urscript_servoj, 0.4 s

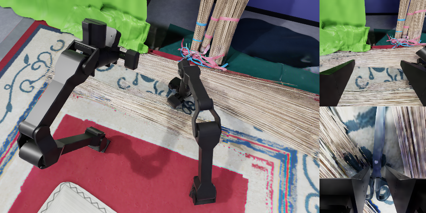R joints 31 138 113 -68 0 -37, 389 -20 14, -4 -2 -100, 92 -39 -3, 27. L joints 1 69 74 -44 0 -1, 353 253 303, 78 0 -62, 2 -100 2, 86. Camera 28 -47 795, 32 14 -93, 41 -91 0
servoj([0.5397, 2.4022, 1.9707, -1.1799, -0.0035, -0.6375]) # right
rq_move(174) # right
servoj([0.0104, 1.2119, 1.2979, -0.7607, 0.0055, -0.0176]) # left
rq_move(0) # left

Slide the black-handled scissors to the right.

servoj([0.5396, 2.4055, 1.9600, -1.1648, -0.0031, -0.6391]) # right
rq_move(175) # right
